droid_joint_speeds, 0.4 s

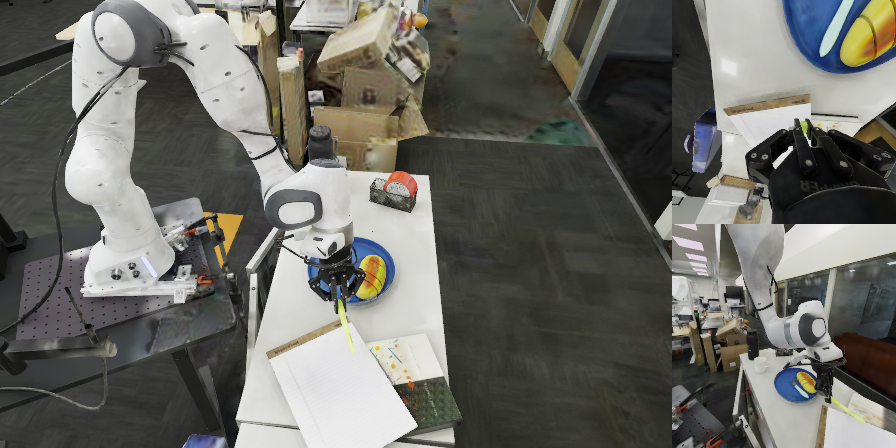R joints -11 21 -28 -136 -27 162 86, 405 -363 110, -5 -33 -94, 99 -13 0, 14. Camera 164 -906 928, 29 67 -68, 92 -39 0

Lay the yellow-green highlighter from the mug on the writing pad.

[0.05, 0.29, -0.18, 0.10, -0.11, 0.25, 0.12, 1.00]
